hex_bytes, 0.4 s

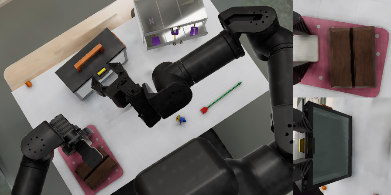R -135 1164 264, -46 73 51, -74 0 -68, 56. L -228 1324 58, 0 100 0, -73 -1 -69, 56. Camera 1338, 0 99 16, 100 0 0

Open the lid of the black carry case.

5CA8017217FE866804848800800800800800800DC8
